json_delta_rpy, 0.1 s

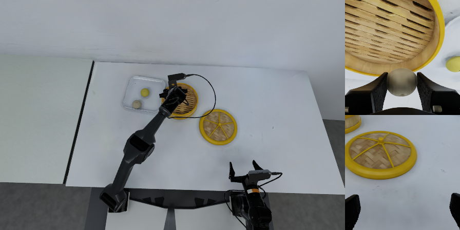R 166 -286 103, 89 3 -46, 9 -99 11, 100. L 535 57 111, 54 13 -83, -24 97 0, 45. Camera 55 38 947, 38 1 -92, 3 -100 0

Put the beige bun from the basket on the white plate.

{"left": {"position": {"x": -1.5, "y": 3.5, "z": -0.3}, "rotation": {"roll": 0.5, "pitch": 1.4, "yaw": -2.8}, "grip": 0.44}}
